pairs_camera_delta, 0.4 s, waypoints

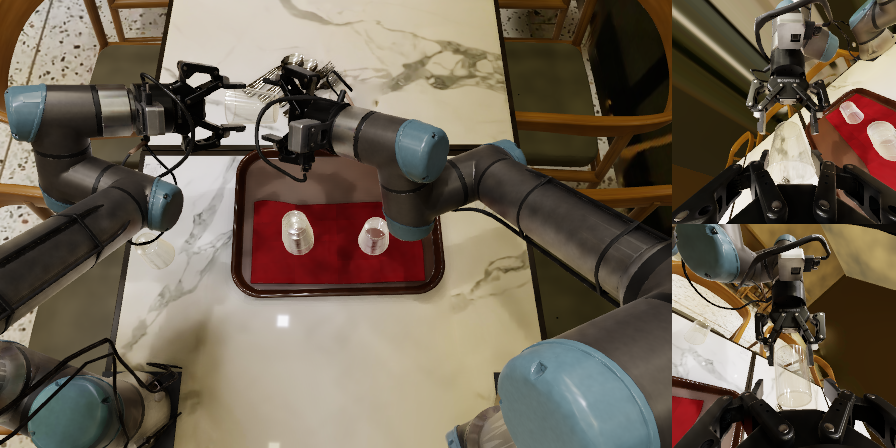R -117 -192 788, -76 -33 55, 8 -90 -42, 88. L -160 -197 791, 86 -15 49, -8 90 42, 64. Camera 978, 0 -35 -94

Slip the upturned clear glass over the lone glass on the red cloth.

R: position x=-4 y=-1 z=+4 rotation rx=-0.1 ry=+0.1 rz=+0.0 grip=-67 | L: position x=+0 y=+0 z=+0 grip=-40
